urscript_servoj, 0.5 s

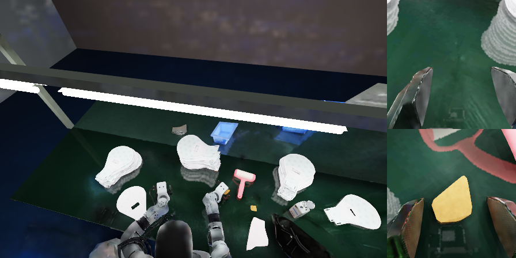R joints -49 -2 -12 31 33 20 -60, 369 -251 10, 44 -65 -62, -83 -55 0, 59. L joints -58 45 -51 -1 -84 18 56, 401 109 83, 84 4 -53, 5 -100 0, 59. Camera -42 -60 1107, 65 -3 -76, -8 -100 -3
servoj([-0.8476, -0.0344, -0.2094, 0.5398, 0.5842, 0.3554, -1.0462]) # right
rq_move(72) # right
servoj([-1.0077, 0.7788, -0.8889, -0.0173, -1.4737, 0.3070, 0.9793]) # left
rq_move(71) # left

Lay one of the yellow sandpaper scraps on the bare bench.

servoj([-0.8520, -0.0320, -0.1986, 0.5333, 0.5881, 0.3795, -1.0429]) # right
rq_move(255) # right
rq_move(67) # left
